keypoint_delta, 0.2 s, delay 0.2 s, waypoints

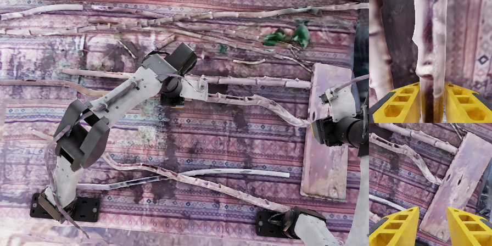R 351 821 181, -10 93 36, 96 -1 29, 35. L -16 1006 308, 21 98 1, -8 3 -100, 24. Camera 1045, 0 98 22, 100 0 0

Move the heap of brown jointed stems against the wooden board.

R500500501496500496504500500 L498518498497500515493503467
